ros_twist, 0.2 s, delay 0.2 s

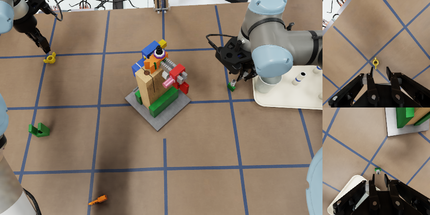R 608 -257 96, 0 0 -100, 83 56 0, 33. L 761 441 97, -1 0 -100, -68 -74 1, 43. Camera 170 -22 809, 41 3 -91, -2 -100 -4

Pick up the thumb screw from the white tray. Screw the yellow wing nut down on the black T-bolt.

right_twist: {linear: {x: 0.000, y: 0.000, z: 0.000}, angular: {x: 0.00, y: 0.00, z: 0.00}}
right_gripper: {position: 0.033}
left_twist: {linear: {x: 0.001, y: -0.002, z: -0.002}, angular: {x: 0.00, y: 0.00, z: 0.00}}
left_gripper: {position: 0.043}
